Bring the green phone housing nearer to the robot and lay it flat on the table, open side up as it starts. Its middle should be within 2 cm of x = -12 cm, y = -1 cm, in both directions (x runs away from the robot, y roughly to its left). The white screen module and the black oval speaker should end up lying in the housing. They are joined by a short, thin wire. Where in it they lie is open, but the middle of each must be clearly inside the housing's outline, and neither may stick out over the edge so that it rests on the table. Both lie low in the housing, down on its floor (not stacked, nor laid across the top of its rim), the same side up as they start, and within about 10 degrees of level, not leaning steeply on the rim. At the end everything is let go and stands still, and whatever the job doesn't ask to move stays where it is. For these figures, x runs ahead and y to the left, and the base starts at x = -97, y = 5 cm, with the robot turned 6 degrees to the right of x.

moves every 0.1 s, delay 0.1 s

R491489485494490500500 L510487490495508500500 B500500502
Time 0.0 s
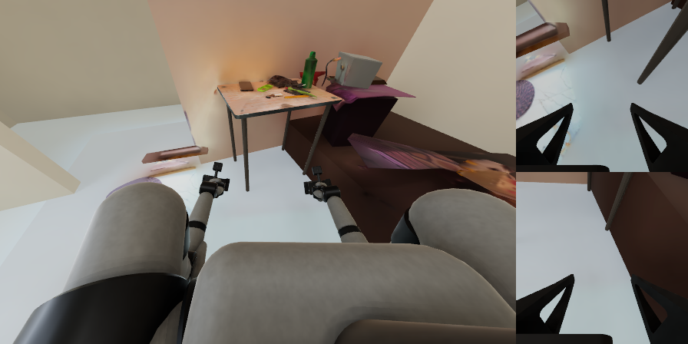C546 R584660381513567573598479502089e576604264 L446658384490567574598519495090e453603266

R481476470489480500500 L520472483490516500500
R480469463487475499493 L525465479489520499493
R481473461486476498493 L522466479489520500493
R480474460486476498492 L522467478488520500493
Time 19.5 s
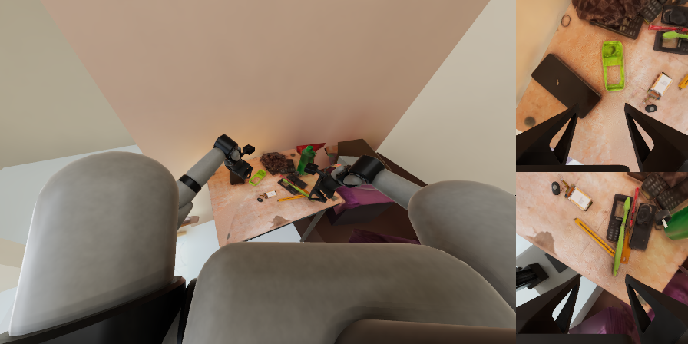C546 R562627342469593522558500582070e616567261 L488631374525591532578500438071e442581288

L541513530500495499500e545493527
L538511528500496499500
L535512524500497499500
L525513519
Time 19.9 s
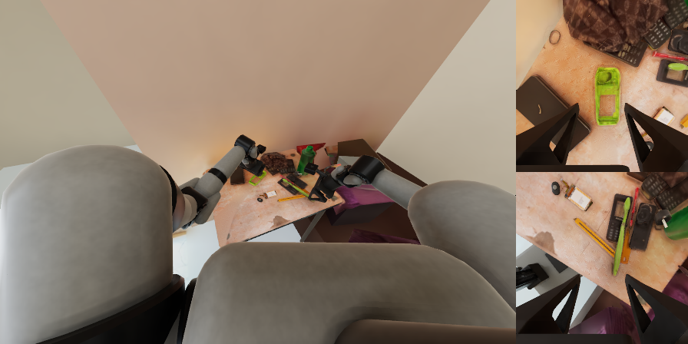C546 R562627342469593522558500582070e616567261 L501639385523592532583499444071e459580297

L518513514
L509507508
L504500504
L501497503
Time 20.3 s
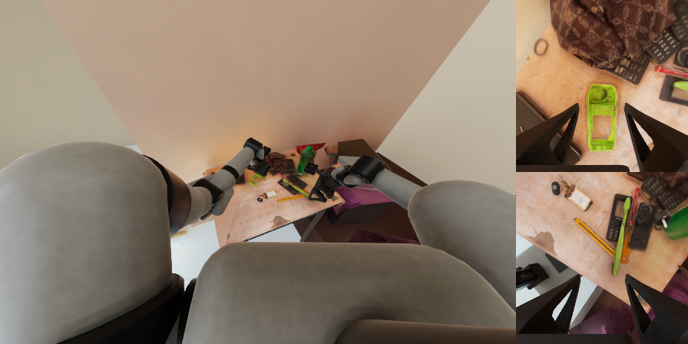C546 R562627342469593522558500582070e616567261 L507644389522592532583499445071e468577300

L500497503
L500498502
hold
hold
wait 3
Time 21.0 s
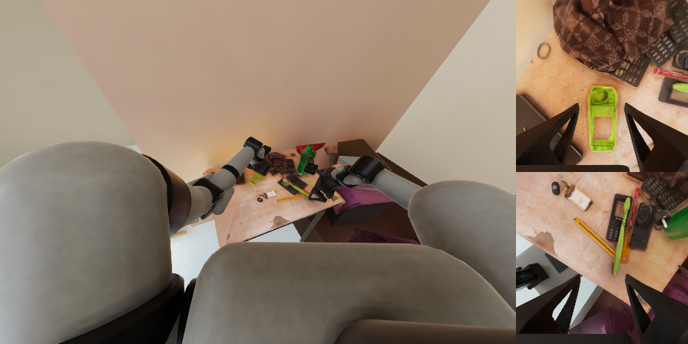C546 R562627342469593522558500582070e616567261 L507643389522592533583500445071e468577301

L501502501501501500500
L502505502
L503505500
L503505499
L503505500
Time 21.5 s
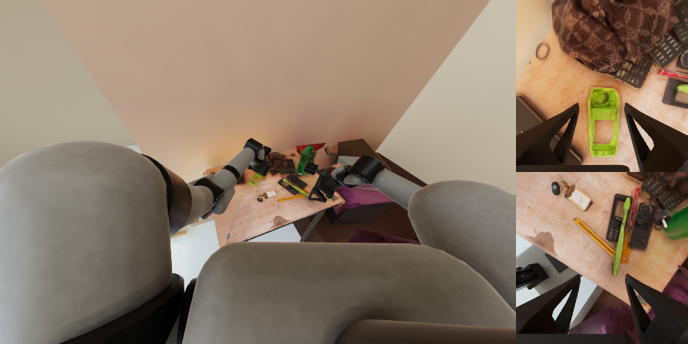C546 R562627342469593522558500582070e616567261 L507645390522592534583500444071e468577301

L501506499500501499500
L501505500
L500506499
L499508498
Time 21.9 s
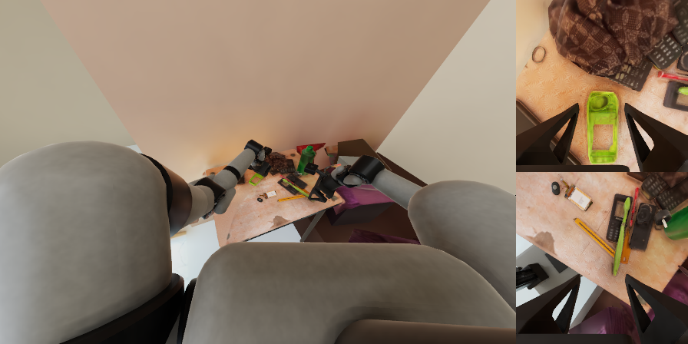C546 R562627342469593522558500582070e616567261 L508646391523591534582500443071e469577301

L501505499
L501505499
L501505499
L501505499
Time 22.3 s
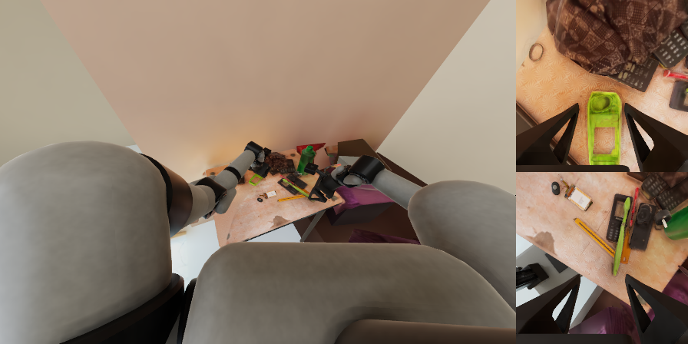C546 R562627342469593522558500582070e616567261 L508648391523591534582501443071e470577301

L501505499
L500500500
L500500500
hold
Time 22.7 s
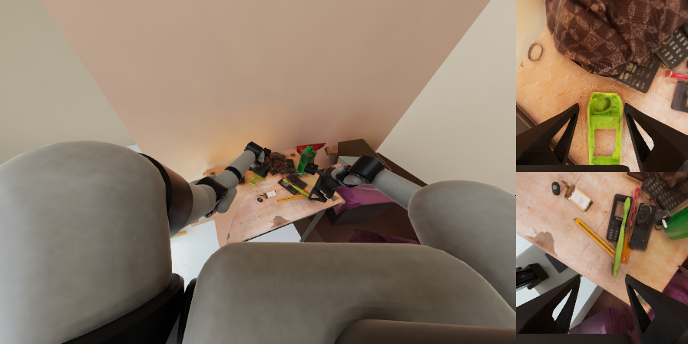C546 R562627342469593522558500582070e616567261 L508649391523591534582500443071e470576301

hold
L500500499
L500498499
L500498499500500500473
L499499499500500500473
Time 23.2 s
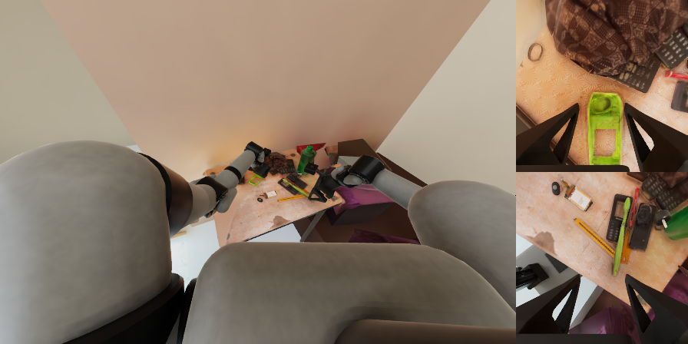C546 R562627342469593522558500582070e616567261 L508649391523591534582500443064e470576302

L500499499500500500486
L500500499500500500494
L500500498499500500494
L500500498499500500494
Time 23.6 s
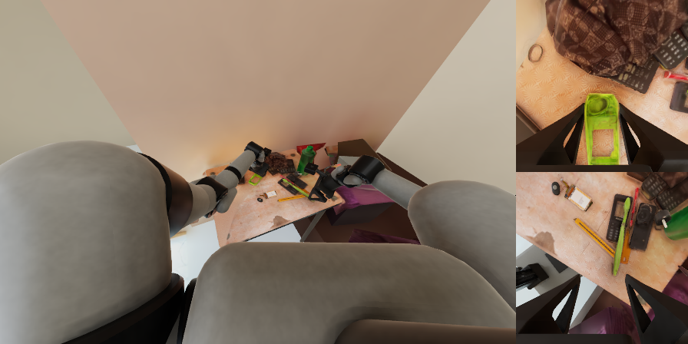C546 R562627342469593522558500582070e616567261 L508648392524591534582500443051e470576301

L500499499500500500504
hold
hold
hold
hold
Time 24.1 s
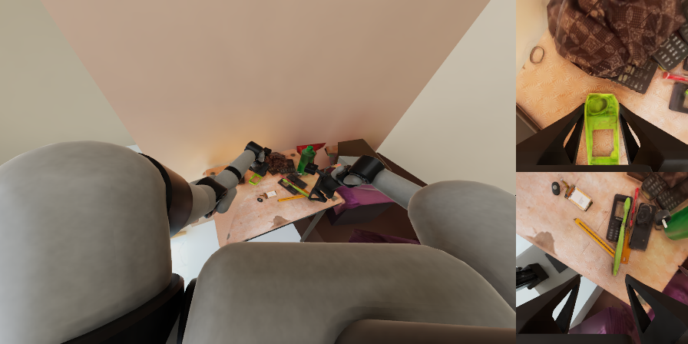C546 R562627342469593522558500582070e616567261 L508648392524591535582500443051e470576301

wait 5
R497499501499495499500 L500490500500501500500
R494499502499489497500 L501481500500503500500
R493497504500486497500 L500477496500512500500
R495495506501487497500 L499477491500519500500
R495497504500487496493 L493483481501524500500
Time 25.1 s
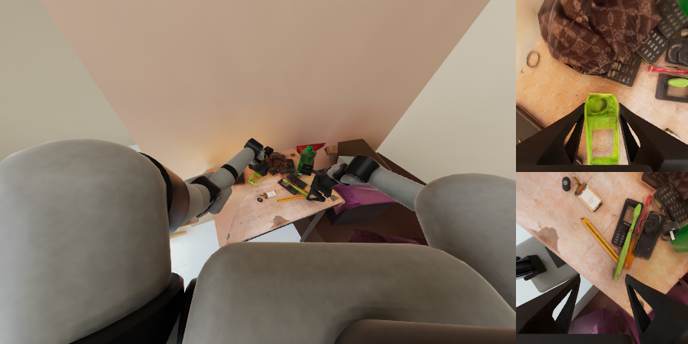C546 R559628343469594517545499589070e616563264 L510643388528591530575499434051e464575301

R493498502500487497493e498482512 L491491472501527500500
R493497504500487497494e498483512 L490497466501528500500
R494495506500487497500 L489498465500527500500
R494496506500487497500 L491497466500528500500
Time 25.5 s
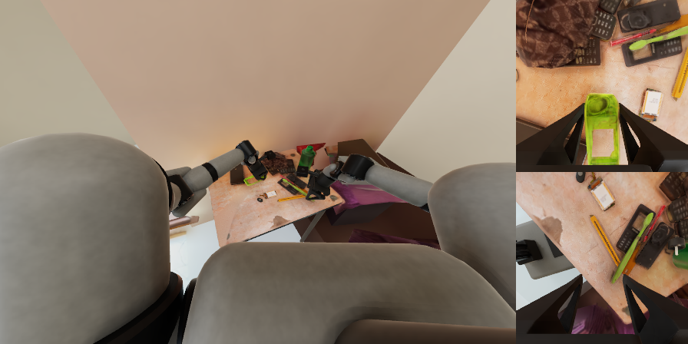C546 R557628343471595510528499596062e615557268 L508640375537591517544499410051e448569298

R491497504500487497500 L492494469502528500500
R491498502500487497495 L493493469502528500500
R491497503500486497495 L493496467501529501500
R492498503500486497495 L493497467502529501500
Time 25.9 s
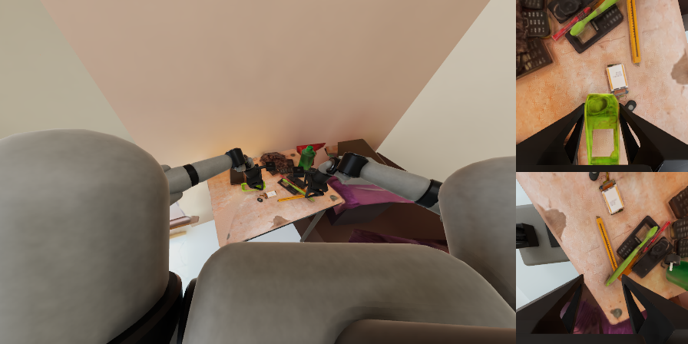C546 R554628344474597505510498599058e614555272 L507640360542591500505498400051e437563293

R492498503499487497500 L494496467502529500500
R492499502499487497495 L494498466501529500500
R491498503500486498500 L494500466501529500500
R491498502500486498500 L495500465501529500500
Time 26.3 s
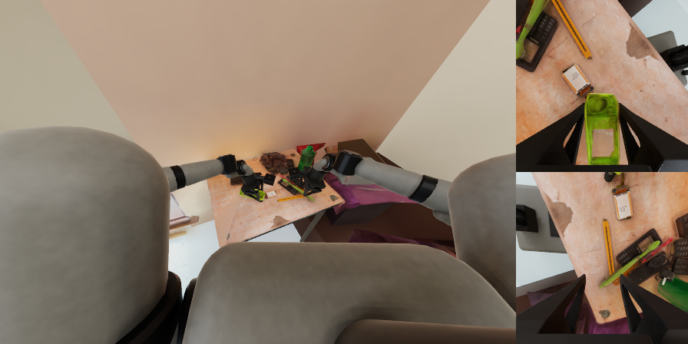C546 R552628346478597500491498600052e612555275 L505640345540590484464499407051e431558290

R493499502499487497500 L495501465501529500500
R492499502499487496495 L495504470501527500500
R492499502499487497495 L496507474501525500500
R493498501500492499500 L497512486500518500500
